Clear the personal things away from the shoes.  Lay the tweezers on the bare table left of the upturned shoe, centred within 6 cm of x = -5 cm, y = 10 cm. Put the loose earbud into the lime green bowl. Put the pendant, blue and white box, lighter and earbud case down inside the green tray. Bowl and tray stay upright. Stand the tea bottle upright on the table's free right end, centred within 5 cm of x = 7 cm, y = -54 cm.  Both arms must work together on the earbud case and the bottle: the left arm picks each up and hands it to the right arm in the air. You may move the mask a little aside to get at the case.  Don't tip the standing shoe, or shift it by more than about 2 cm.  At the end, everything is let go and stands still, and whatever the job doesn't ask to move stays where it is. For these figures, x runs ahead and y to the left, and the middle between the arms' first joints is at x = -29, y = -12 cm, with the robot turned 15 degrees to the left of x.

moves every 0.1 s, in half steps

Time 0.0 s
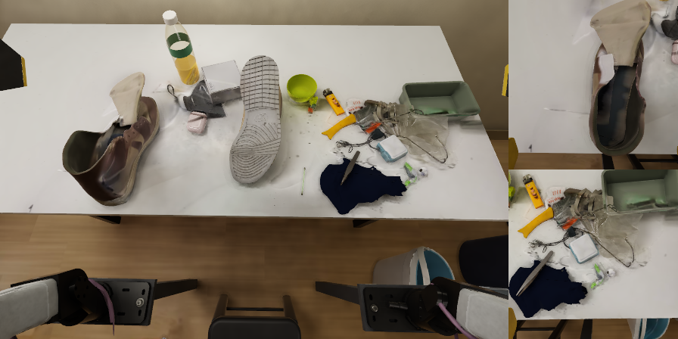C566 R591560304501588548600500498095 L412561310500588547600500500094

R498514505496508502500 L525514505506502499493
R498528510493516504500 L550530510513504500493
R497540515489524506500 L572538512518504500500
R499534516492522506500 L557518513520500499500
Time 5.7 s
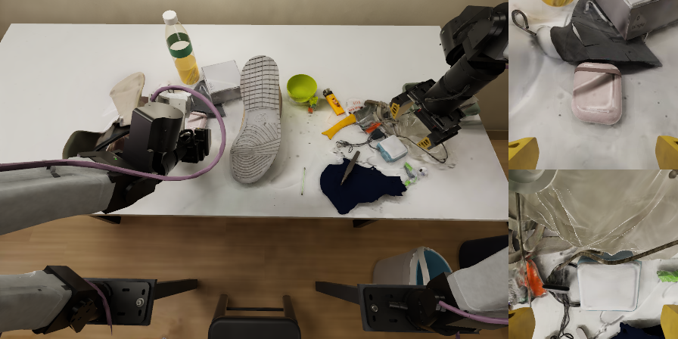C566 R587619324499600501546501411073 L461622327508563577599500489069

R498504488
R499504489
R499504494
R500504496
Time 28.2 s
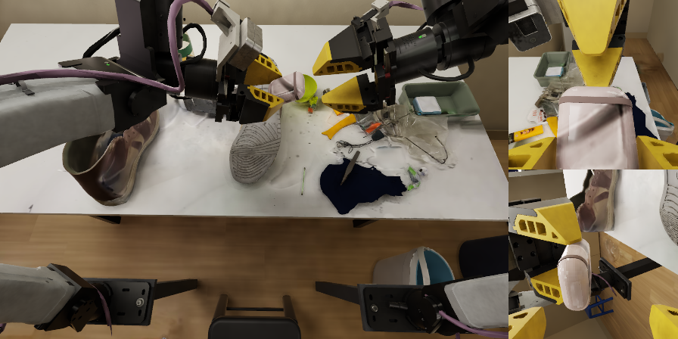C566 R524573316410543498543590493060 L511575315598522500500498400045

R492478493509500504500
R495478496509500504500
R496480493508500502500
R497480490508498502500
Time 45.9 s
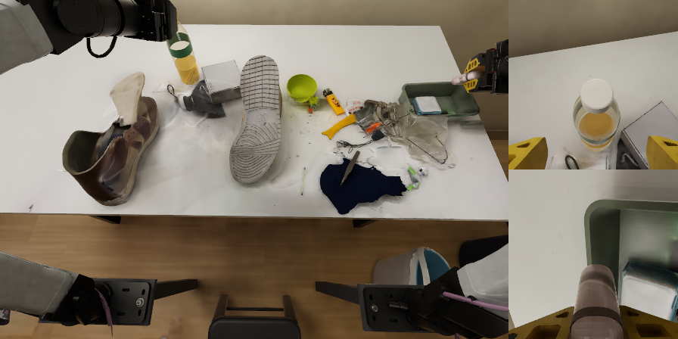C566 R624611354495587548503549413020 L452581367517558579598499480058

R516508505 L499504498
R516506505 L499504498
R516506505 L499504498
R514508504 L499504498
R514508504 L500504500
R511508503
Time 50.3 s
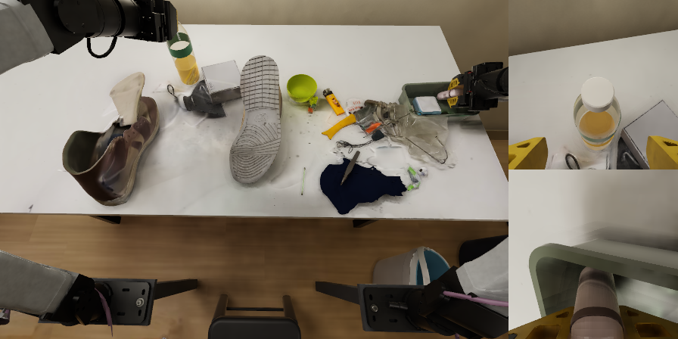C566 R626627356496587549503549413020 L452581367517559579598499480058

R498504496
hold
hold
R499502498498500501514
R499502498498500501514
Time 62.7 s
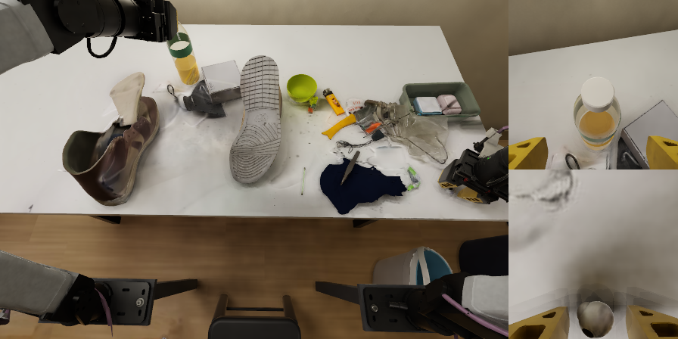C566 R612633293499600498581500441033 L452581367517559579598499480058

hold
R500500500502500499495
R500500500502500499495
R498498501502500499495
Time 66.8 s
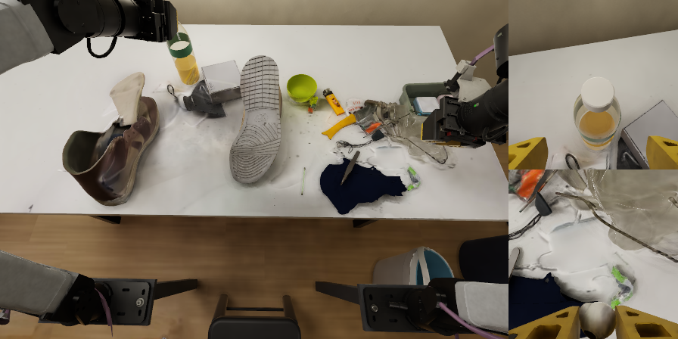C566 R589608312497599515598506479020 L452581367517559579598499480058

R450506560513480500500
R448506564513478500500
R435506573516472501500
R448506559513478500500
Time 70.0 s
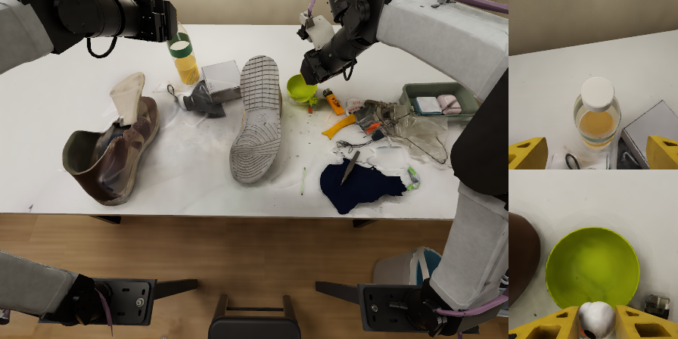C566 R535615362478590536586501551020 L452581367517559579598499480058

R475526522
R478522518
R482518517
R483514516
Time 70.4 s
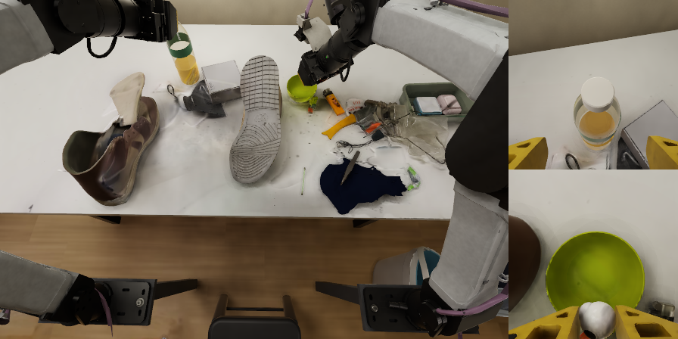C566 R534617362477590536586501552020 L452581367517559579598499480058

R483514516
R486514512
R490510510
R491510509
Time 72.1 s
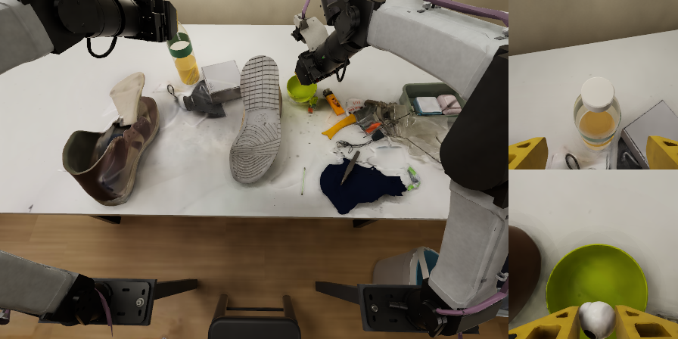C566 R532618364477590538585500552020 L452581367517559579598499480058

R494556506
R497554499
R499550498
R499542498
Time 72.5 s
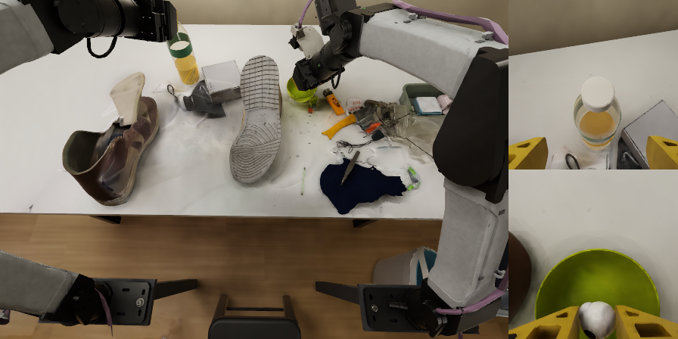C566 R532624365476589538585500552020 L452581367517559579598499480058

R499536498
R498538496
R499536494
R499536494
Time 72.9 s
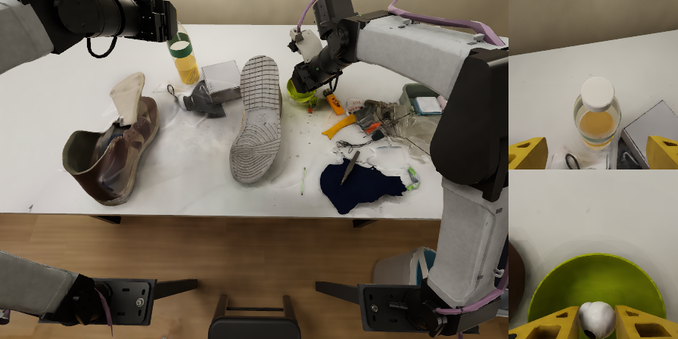C566 R531626366476589539585500553020 L452581367517559579598499480058

R499536494
R499536494
R501532493
R502528490
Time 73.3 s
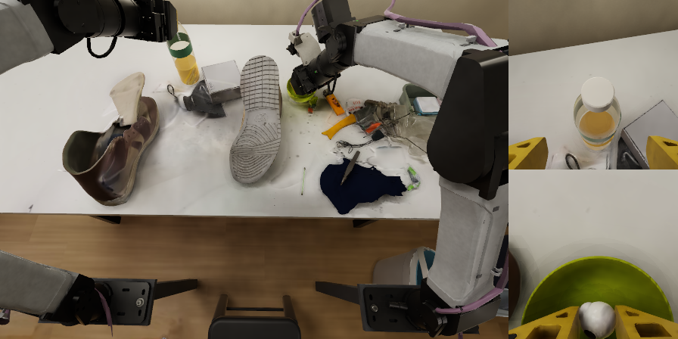C566 R531628366476589539585500553020 L452581367517559579598499480058

R502522490
R502520490
R502520490
R502520490
R502520490
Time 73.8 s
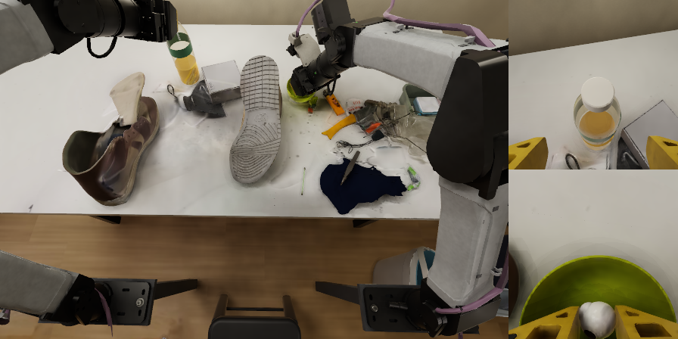C566 R531629366476589539585500553020 L452581367517559579598499480058

R502518492
R502512495
R502510495
R503510494
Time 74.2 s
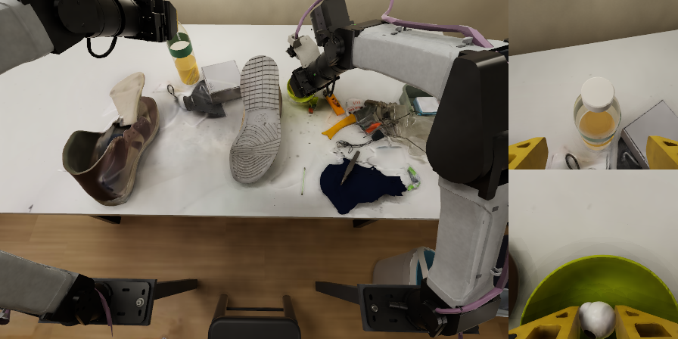C566 R531630366476589539585500552020 L452581367517559579598499480058

R503510494
R503510494
R503510494
R503510494
R503510494
R503510494
R503510494
R503510494496500500514
R503510494496500500509
R504512491
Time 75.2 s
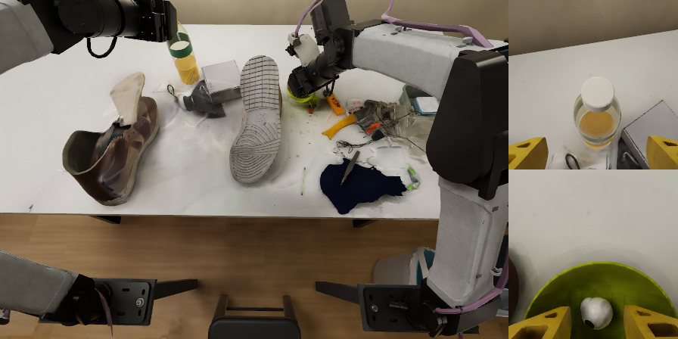C566 R531629367476588541585499552030 L452581367517559579598499480058

R505514488493500499500
R505514488495500498500
R505514488495500498500
R505514488493500499500
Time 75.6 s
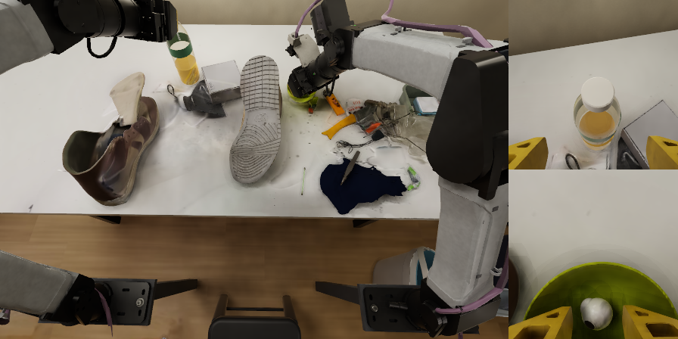C566 R531629367476588541585499552029 L452581367517559579598499480058

R507478487493500499500
R507444487493500499500
R507412487495500498500
R506382494
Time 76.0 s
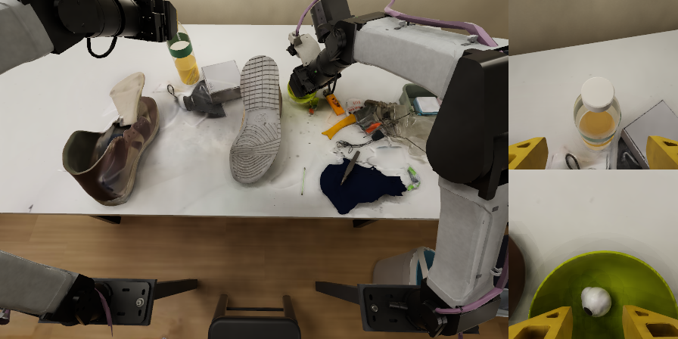C566 R531627364477591536585501552029 L452581367517559579598499480058

R515378499500502500500
R527384495499504498500
R551418484487508493506
R573452475476514485506
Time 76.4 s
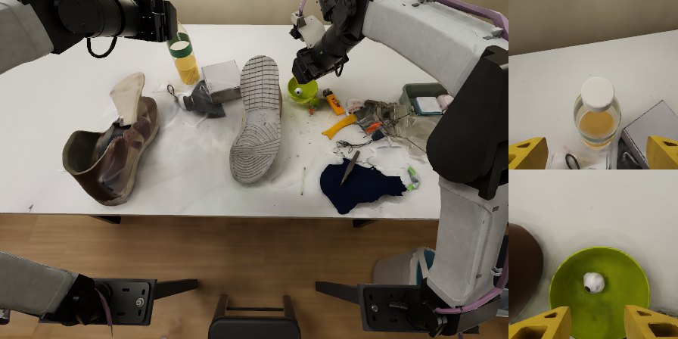C566 R533616364479592532586501551032 L452581367517559579598499480058

R590480473471516484508
R589508471467516484505
R579526465467514484500
R551514473476508488500
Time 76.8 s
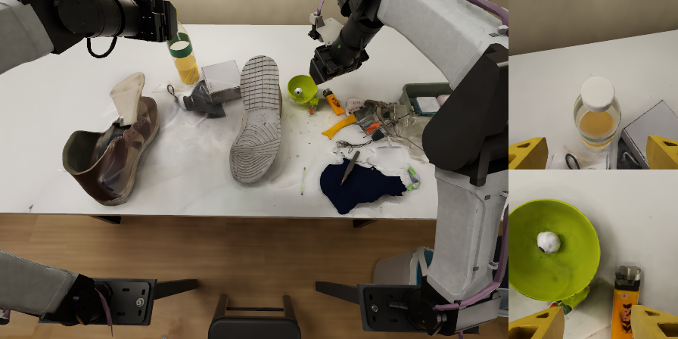C566 R545619361489598519590501544038 L452581367517559579598499480058

R540498477484506491505
R534486487490506494506
R536486492490506494500
R536490495491506496500
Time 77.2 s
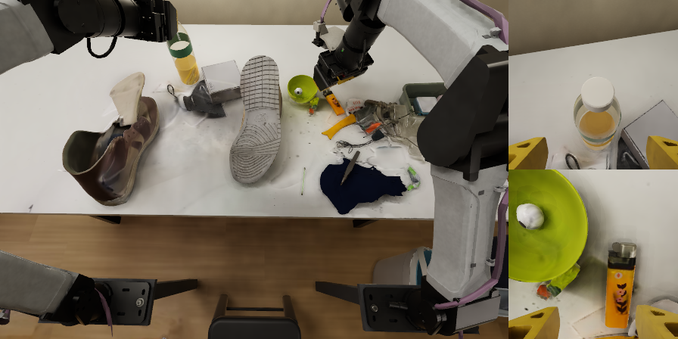C566 R548620358493599512590501543044 L452581367517559579598499480058

R536492495491506496500
R531492490493506495500
R528488494494506497500
R527486495495504496500
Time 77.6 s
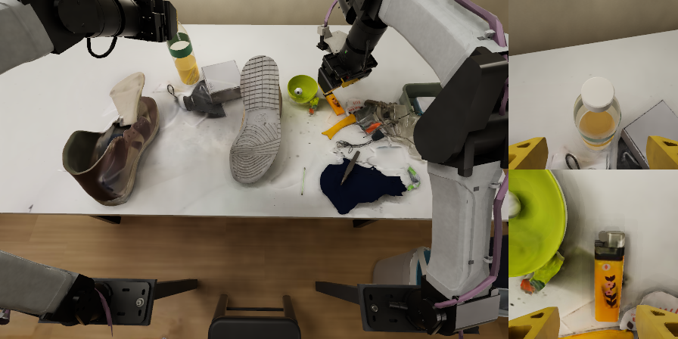C566 R551622357496600507592501540044 L452581367517559579598499480058

R526486498496504497500
R521484498
R518482500
R513480502
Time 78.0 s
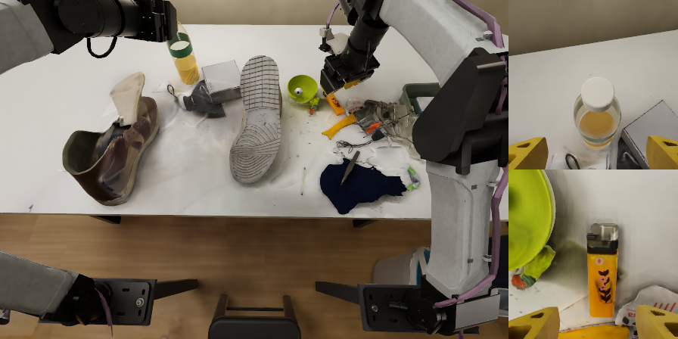C566 R553622357497600505592501539044 L452581367517559579598499480058

R512480505
R512480505
R512480505
R513482502
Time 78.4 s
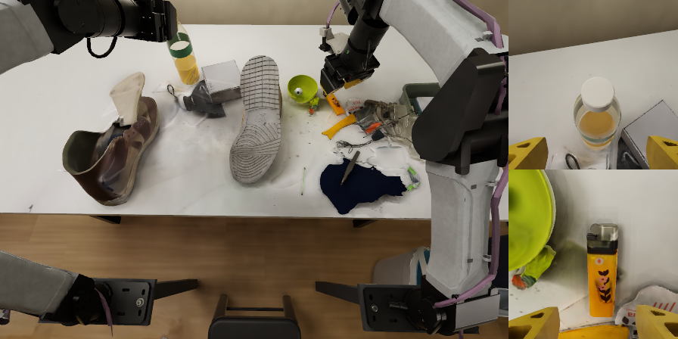C566 R553622357497600505592501539044 L452581367517559579598499480058

R511482503
R511482503
R512482505
R513482502
R511482503
R511482503
R516506505
R519526506503504501500
R521532505
R517524511505506502500
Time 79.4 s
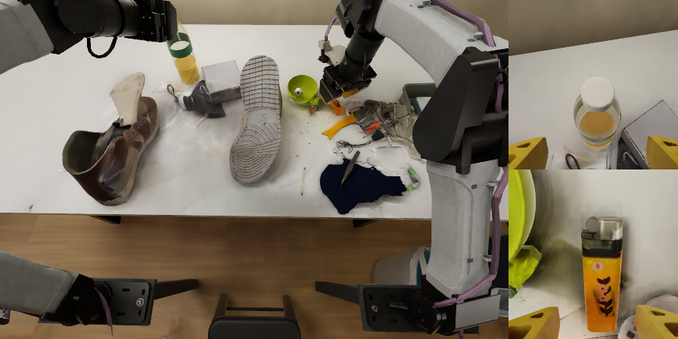C566 R554629355498600501592502539044 L452581367517559579598499480058

R510510519510506502500
R508506519510506502500
R507498514510504502500
R508498511508502502500
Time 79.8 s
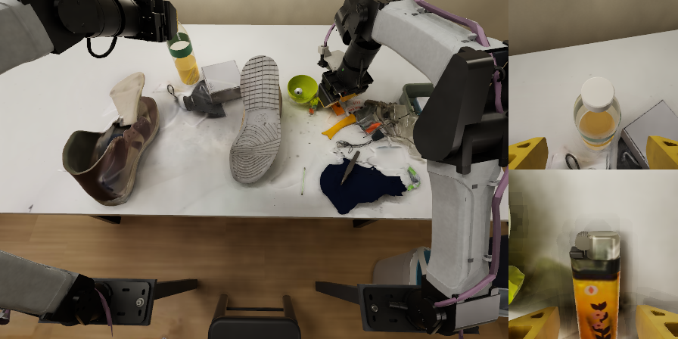C566 R554634356498600503593501537044 L452581367517559579598499480058

R508494511507502501500
R507488514508502502500
R508494511507502501500
R508498511507502501500
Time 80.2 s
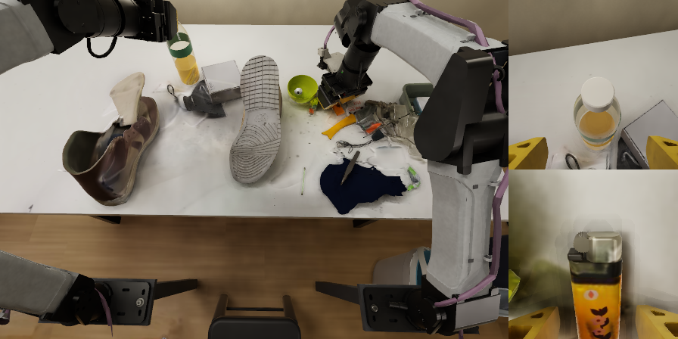C566 R554635355498600503593501537044 L452581367517559579598499480058

R503498510507502501500
R498496510505502502500
R498496510
R501496511
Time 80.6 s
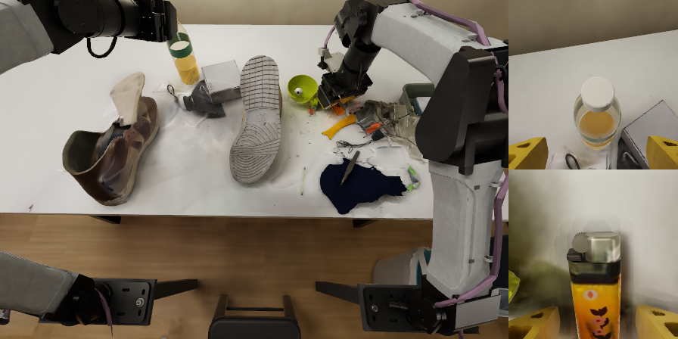C566 R554635355497600504593501536044 L452581367517559579598499480058

R501496511
R501496511
R503496510
R503496510
R501496511
R503496510
R503496510
R501496511
R503496510
R503496510
R503496510
R503496510504498500495
R503496510504498500495
R503496510504498500492
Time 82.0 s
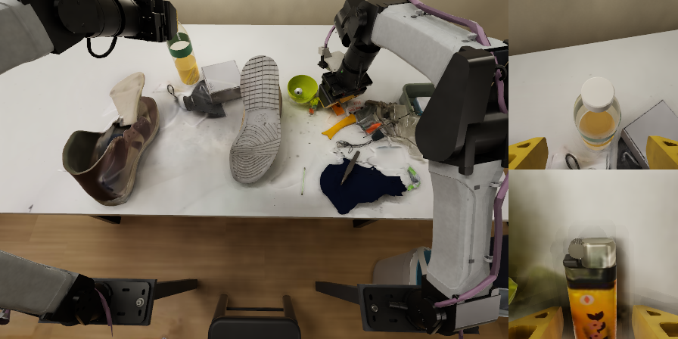C566 R554635356498600505594500535039 L452581367517559579598499480058

R503496505503500501492
R501496502501500502492
R503496501500498500492
R502496499500498500492
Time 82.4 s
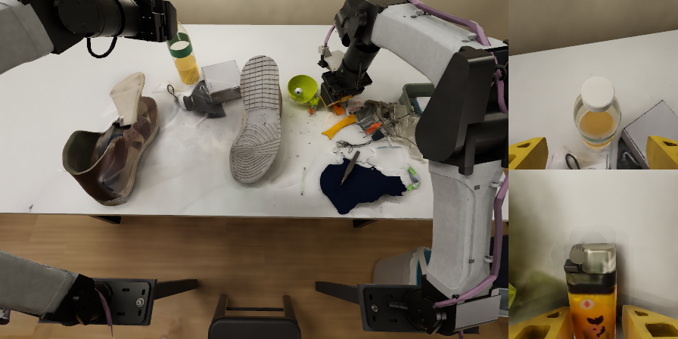C566 R554635357498600506594500535027 L452581367517559579598499480058

R504496498500498500492
R504498498498498501492
R504496498498498501492
R504496498498500501495
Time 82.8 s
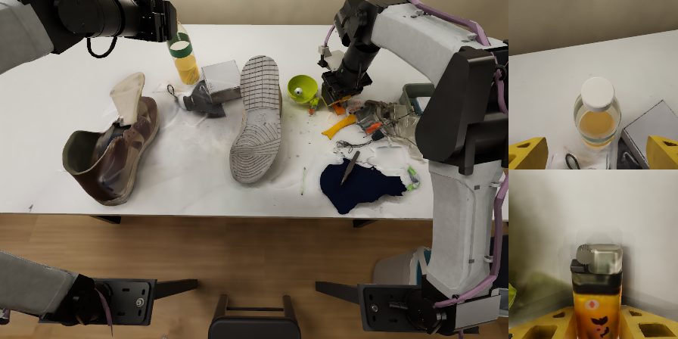C566 R554635357498600506594500535023 L452581367517559579598499480058

R501496497498500501495
R501496497498498501506
R502496499
R504496498
R502496499
hold
hold
R502496499
R502496499
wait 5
R500470500
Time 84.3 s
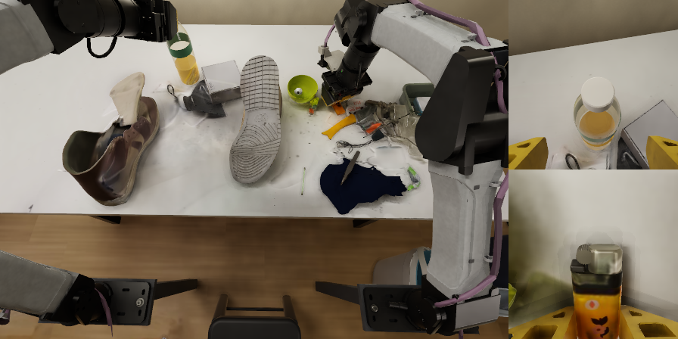C566 R554635357498600506593500536023 L452581367517559579598499480058

R500442500
R502418499
R507406496
R523412488498518501500
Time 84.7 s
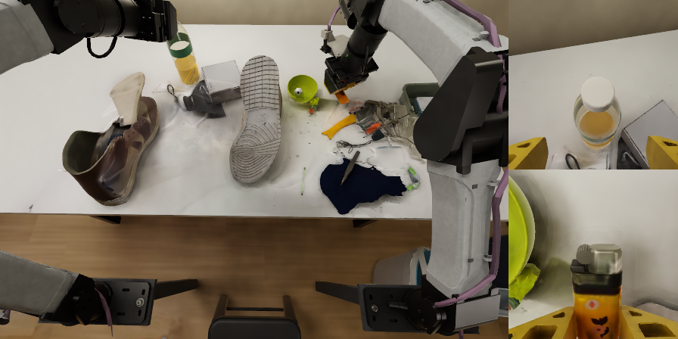C566 R554624359497600509593500536023 L452581367517559579598499480058

R535420481496534502500
R554432478495550503500
R566432479496558502500
R566436483499562503500
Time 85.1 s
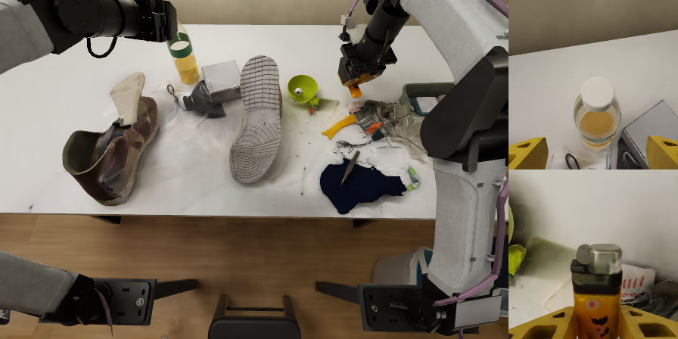C566 R561617357498600505598501517023 L452581367517559579598499480058

R562438485502564504500
R556444486504564503500
R552442491507564501500
R552442491510564502500
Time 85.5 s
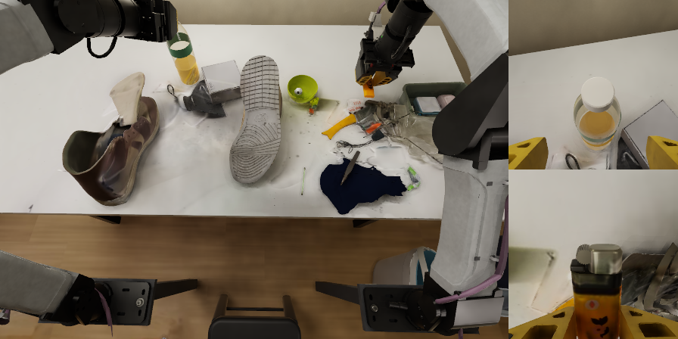C566 R570616356499600502599502488023 L452581367517559579598499480058

R554444492510564502500
R558448490510564502500
R561452495510564502500
R560458493509564500500
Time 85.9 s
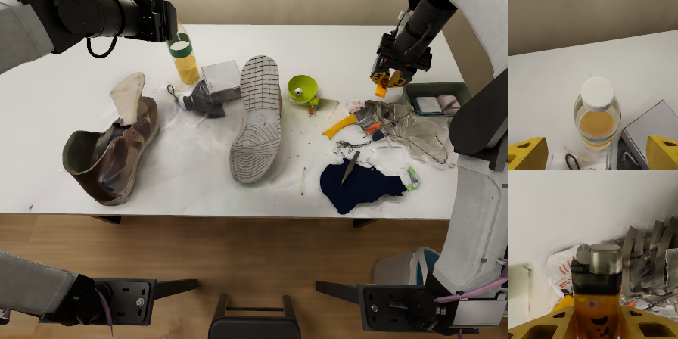C566 R578614354499600502592502460023 L452581367517559579598499480058

R560458493509564500500
R559458491509564500500
R560454493511564499500
R560454493511564499500
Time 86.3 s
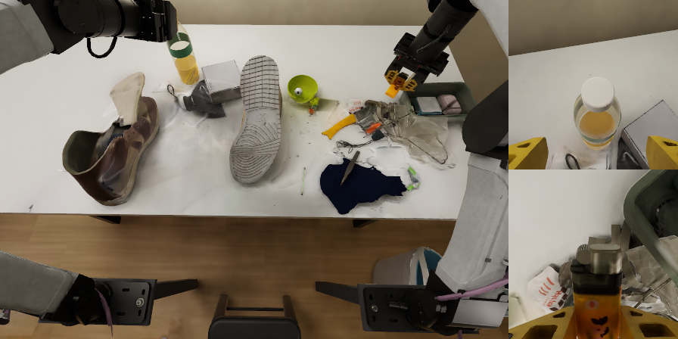C566 R586615353499600501577502436023 L452581367517559579598499480058

R560454493511564499500
R559454491511564499500
R559454491511564499500
R559454491511564499500
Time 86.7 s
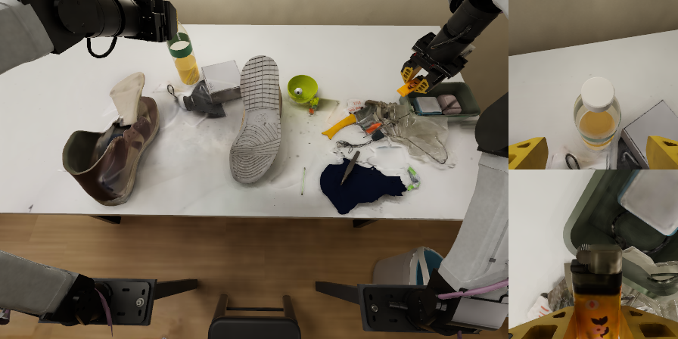C566 R595615352499600501555502417023 L452581367517559579598499480058

R559454491508564498500
R557456492508564498500
R554458492508564498500
R551476489504564500500
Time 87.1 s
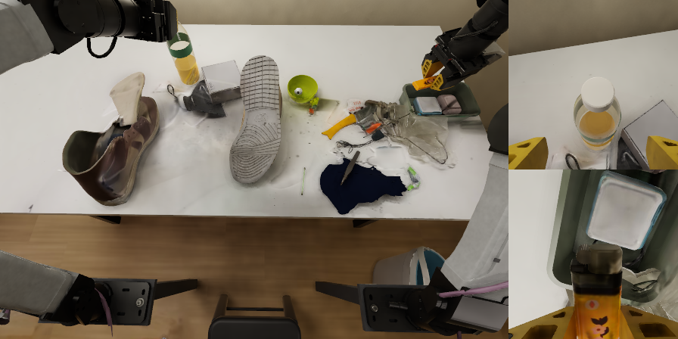C566 R603612351499600504529504404023 L452581367517559579598499480058

R547484486500564500500
R544492490500548500500
R541502492499532498500
R537512489496518500500
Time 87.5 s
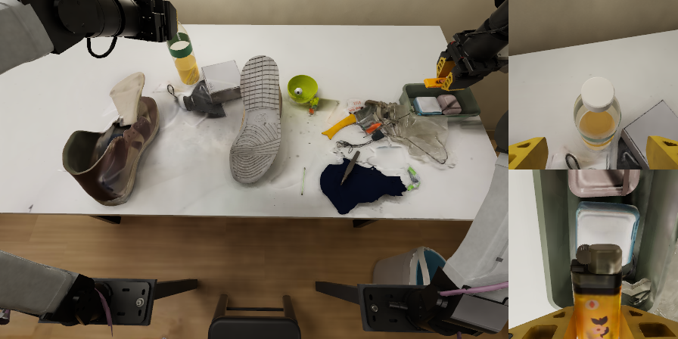C566 R609612351499600504509504400023 L452581367517559579598499480058

R533514489496512500500
R528510492497508499500
R523502492499506498500
R521500493
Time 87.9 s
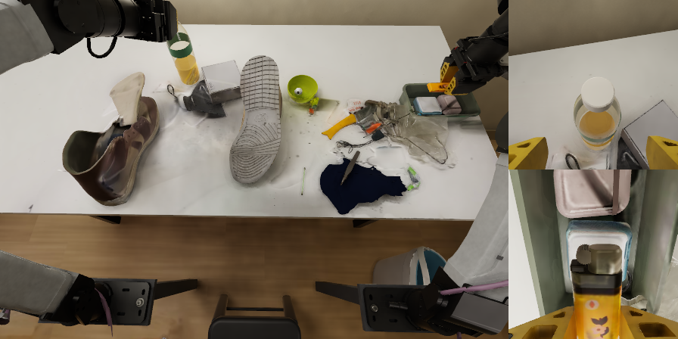C566 R613614350499600502506502400023 L452581367517559579598499480058

R522502495498504496500
R524506494
R520504496
R517498493
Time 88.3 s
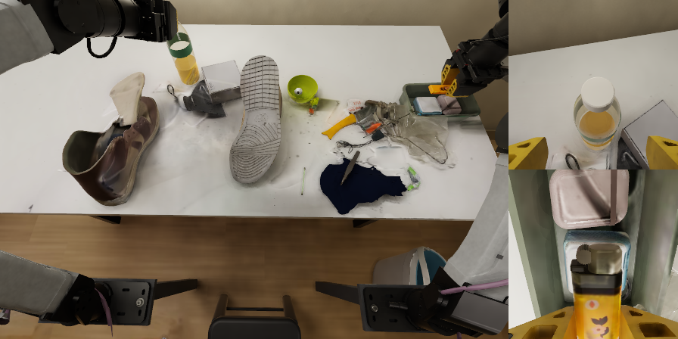C566 R615616350498600501504501400023 L452581367517559579598499480058

R513492495
R512492496
R512492496
R512492496
R512490496
R512492496
R510492497
R510492497
R510492497
R510492497
R510492497
R509492495
R509492495
R509492495
R509492495
R509492495
R508512494496502497500
R508528494
R507540492495500498500
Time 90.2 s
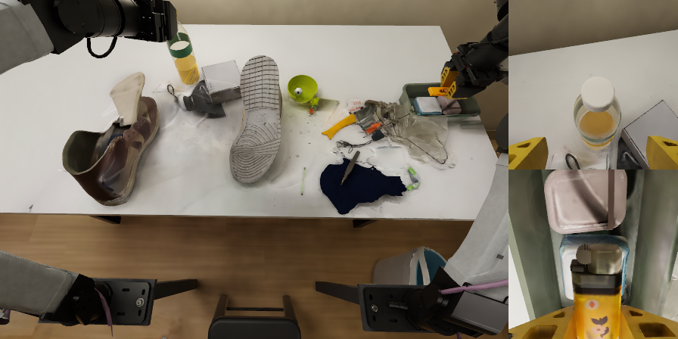C566 R615619349498600499504499400023 L452581367517559579598499480058

R508534494
R511518503
R510512506504502495500
R509508504504502495500
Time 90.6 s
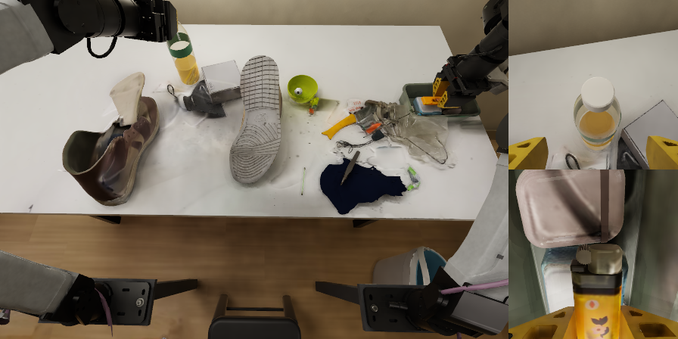C566 R615625348497600497505497400023 L452581367517559579598499480058

R508506502504502495500
R507502501
R507500501504502495500
R508496502506502494500
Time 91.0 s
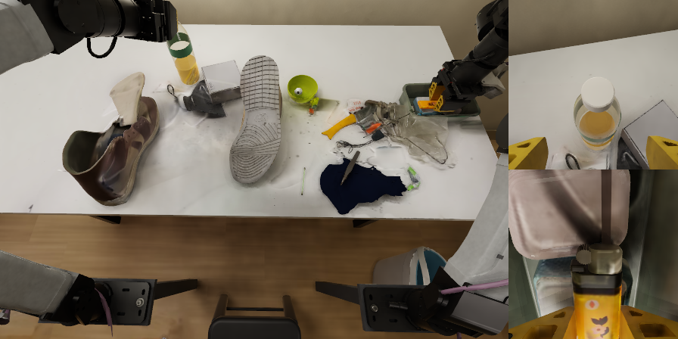C566 R615628348497600496505496400023 L452581367517559579598499480058

R508494502506502494500
R508490502506502494500
R508490502504502495500
R508490502504502495500
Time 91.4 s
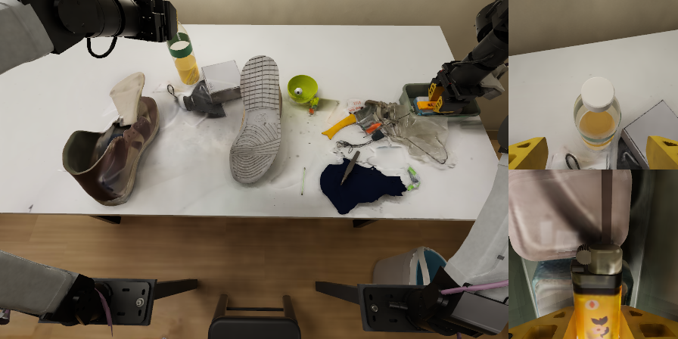C566 R615628348497600496505497400023 L452581367517559579598499480058

R508490502504502495500
R508490502504502495500
R508490502504502495500
R508490502504502495500
R507490501
R507490501
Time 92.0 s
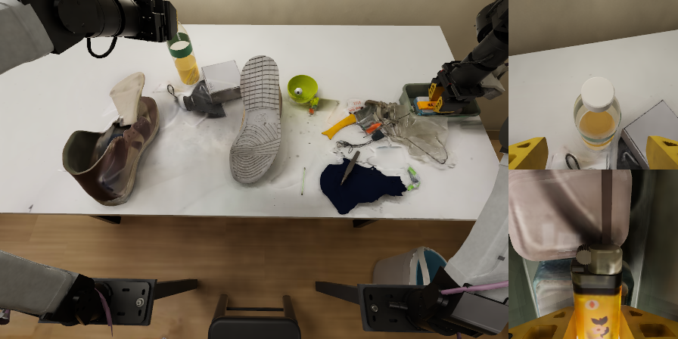C566 R615628348498600497505497400023 L452581367517559579598499480058

R505490502
R505490502
R504490500
R504490500
R504490500
R504490500
R504490500
R502490499
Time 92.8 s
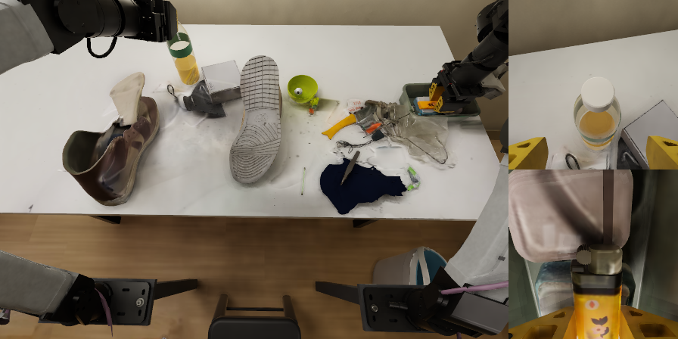C566 R615628348498600498504498400023 L452581367517559579598499480058

R502490499502500499514
R502490499502500499510
R502488499502500499505
R502486499
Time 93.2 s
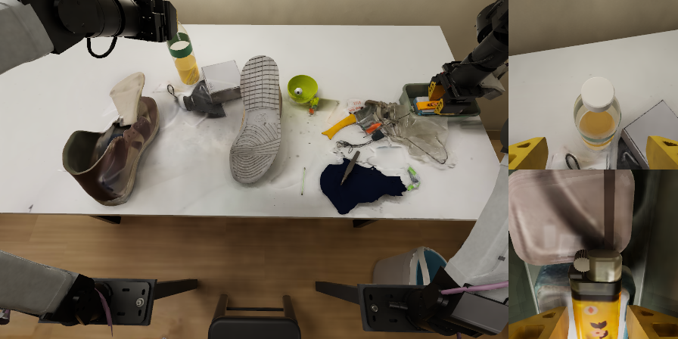C566 R615629348498600498504498400033 L452581367517559579598499480058

R502486499
R502486499
R502486499
R500452500504500498500
R498420501507500496500
R494392501512500496500
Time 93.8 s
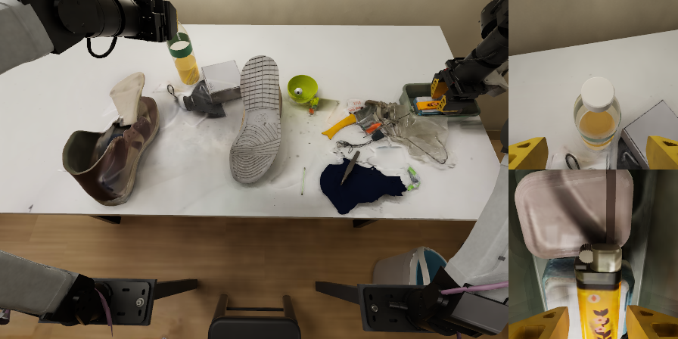C566 R616625349499600500504500400033 L452581367517559579598499480058

R489378497513500495500
R464394478507492496500
R439414467504484498500
R419450455496478500500
